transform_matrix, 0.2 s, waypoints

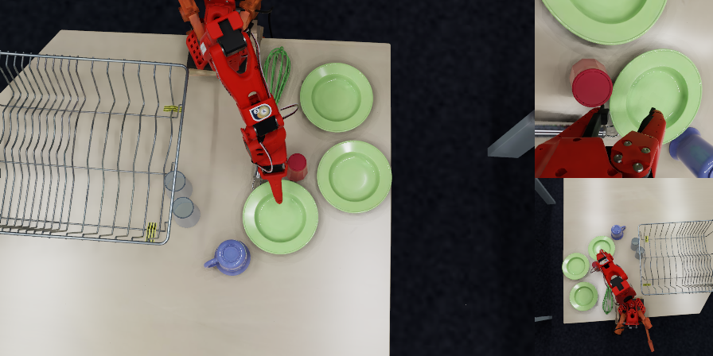R 204 130 38, 25 17 -95, 94 19 28, 39. Camera 468 140 1262, -22 -2 -98, -13 99 1
matrix: -0.226 0.941 0.253 0.204 0.967 0.187 0.171 0.130 0.114 0.284 -0.952 0.038; gripper: 0.039

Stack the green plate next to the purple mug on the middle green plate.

matrix: -0.226 0.940 0.254 0.202 0.967 0.187 0.172 0.127 0.114 0.284 -0.952 0.029; gripper: 0.038
